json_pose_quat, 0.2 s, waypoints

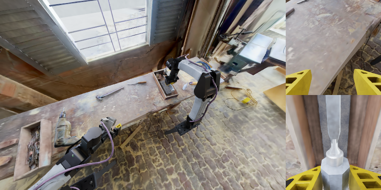R 372 -469 122, -2 -1 -100, -14 -99 1, 29. L 233 77 169, 50 -63 -59, -79 -61 0, 53. Camera 62 -41 724, 45 -22 -87, -44 -90 0
{"right": {"position": [0.372, -0.469, 0.122], "rotation": [0.005, 0.998, -0.069, -0.007], "gripper": 0.029}, "left": {"position": [0.233, 0.077, 0.169], "rotation": [0.197, 0.801, -0.392, 0.407], "gripper": 0.053}}

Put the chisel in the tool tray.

{"right": {"position": [0.384, -0.476, 0.112], "rotation": [-0.004, 0.998, -0.069, -0.008], "gripper": 0.000}, "left": {"rotation": [0.197, 0.801, -0.391, 0.408], "gripper": 0.055}}
